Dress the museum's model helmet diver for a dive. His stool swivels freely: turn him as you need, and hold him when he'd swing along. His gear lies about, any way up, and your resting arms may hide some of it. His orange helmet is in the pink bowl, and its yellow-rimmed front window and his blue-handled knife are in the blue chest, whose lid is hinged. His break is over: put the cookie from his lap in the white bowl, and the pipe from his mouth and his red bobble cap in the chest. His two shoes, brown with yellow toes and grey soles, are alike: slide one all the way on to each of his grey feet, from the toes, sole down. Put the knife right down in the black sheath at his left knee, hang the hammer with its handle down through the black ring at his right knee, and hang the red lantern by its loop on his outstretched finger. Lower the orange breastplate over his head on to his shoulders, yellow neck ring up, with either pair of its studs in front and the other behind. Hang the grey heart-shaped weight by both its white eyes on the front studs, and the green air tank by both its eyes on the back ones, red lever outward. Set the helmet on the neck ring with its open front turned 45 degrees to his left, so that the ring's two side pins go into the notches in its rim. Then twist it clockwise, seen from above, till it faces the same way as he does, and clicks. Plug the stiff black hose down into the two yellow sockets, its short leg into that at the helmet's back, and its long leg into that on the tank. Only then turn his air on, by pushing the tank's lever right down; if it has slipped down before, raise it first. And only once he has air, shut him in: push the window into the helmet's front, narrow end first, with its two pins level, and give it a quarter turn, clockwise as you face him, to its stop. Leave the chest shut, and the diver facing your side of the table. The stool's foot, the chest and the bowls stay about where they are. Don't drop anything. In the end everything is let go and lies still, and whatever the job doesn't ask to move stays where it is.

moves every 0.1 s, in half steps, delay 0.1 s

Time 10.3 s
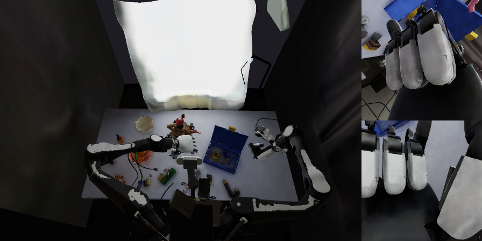C557 R598750383495561579539429558046 L502771371511593464596499526074

R564526548503508497500 L587506491519502504486
R560524556506508497500 L589502487514500502488
R553522557508508500500 L590498488517502502491
R535518535504506498500 L590496491519502504487
R516516515 L590494491520502502489
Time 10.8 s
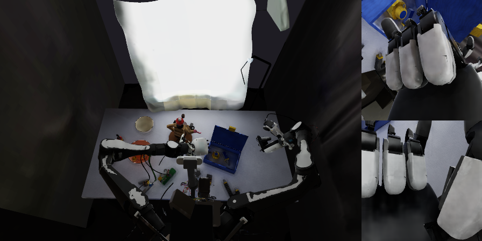C557 R612753395499555583543425550046 L522772372506598483596499527054

R501508501 L590492488516500501492
R499504501 L589496495518500501489
L589498501517498502491
L586502501519500504494
L588510497517500505500
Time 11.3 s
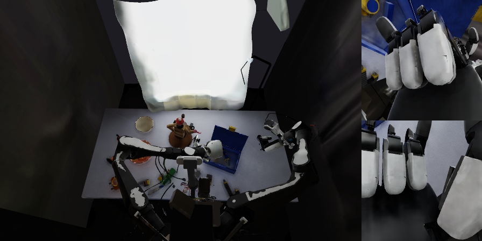C557 R612754395499556583542425551046 L540771373504600498596497529039

L586520498516500506500
L579522497514500505500
L558516493509500502500
L545518490507500504500
L539518493507500504500
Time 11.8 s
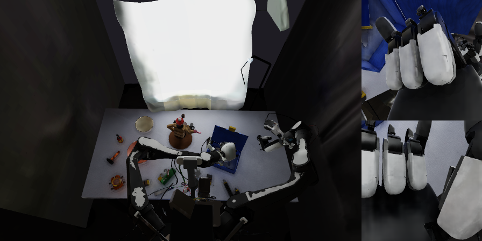C557 R612754395499556583542425551046 L554775374500600508596498529039

L535518494506498505500
L532516492504500504500
L529512492503500503500
L522512493503500503500
L517510497504500501500
